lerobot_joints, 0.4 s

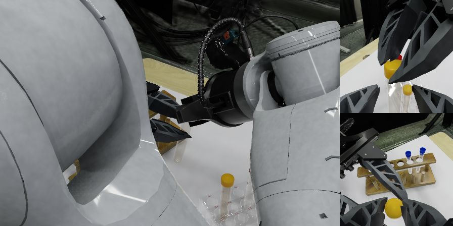R joints -96 -47 90 -116 8 43 66, 350 -142 230, 23 68 -69, 89 -44 -14, 20. L joints 95 -76 -56 -110 4 29 -30, 345 -130 202, 42 -81 -41, -88 -47 2, 35. Camera -148 -386 752, 63 36 -69, 49 -87 0
{"right_j1.pos": -96.1, "right_j2.pos": -47.5, "right_j3.pos": 89.8, "right_j4.pos": -116.3, "right_j5.pos": 8.1, "right_j6.pos": 42.9, "right_j7.pos": 66.1, "right_grip.pos": 26, "left_j1.pos": 95.3, "left_j2.pos": -76.4, "left_j3.pos": -55.7, "left_j4.pos": -110.2, "left_j5.pos": 4.2, "left_j6.pos": 29.2, "left_j7.pos": -29.7, "left_grip.pos": 45}

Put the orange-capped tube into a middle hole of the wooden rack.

{"right_j1.pos": -96.1, "right_j2.pos": -47.5, "right_j3.pos": 89.8, "right_j4.pos": -116.3, "right_j5.pos": 8.1, "right_j6.pos": 42.8, "right_j7.pos": 66.1, "right_grip.pos": 13, "left_j1.pos": 95.0, "left_j2.pos": -76.7, "left_j3.pos": -55.5, "left_j4.pos": -109.7, "left_j5.pos": 4.3, "left_j6.pos": 29.1, "left_j7.pos": -29.5, "left_grip.pos": 0}
